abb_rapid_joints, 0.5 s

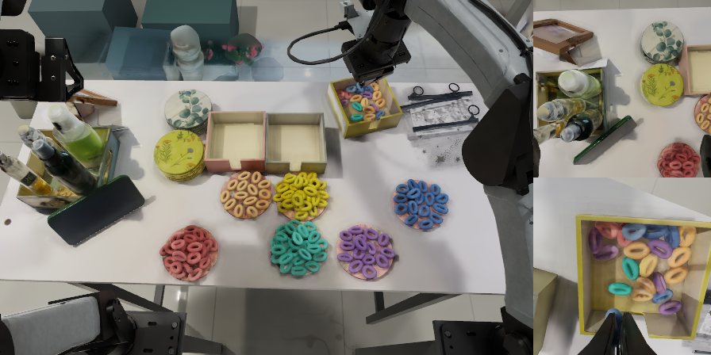R joints 24 141 139 -81 0 4, 457 -103 112, 12 5 -99, 35 -94 0, 5. L joints 13 76 98 -84 7 12, 273 352 325, 49 -1 -87, -1 -100 0, 98. Camera -23 52 679, 43 4 -90, 3 -100 -2
T_ROB_R: MoveAbsJ [24.5,140.7,139.1,-81.3,0.3,4.1], vmax, fine, tool0;
T_ROB_R: g_MoveTo 5.5;
T_ROB_L: MoveAbsJ [13.0,76.2,98.3,-83.6,6.8,11.8], vmax, fine, tool0;
T_ROB_L: g_MoveTo 98.2;

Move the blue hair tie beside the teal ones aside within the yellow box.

T_ROB_R: MoveAbsJ [20.9,142.4,136.1,-76.9,0.9,-23.0], vmax, fine, tool0;
T_ROB_R: g_MoveTo 0.8;
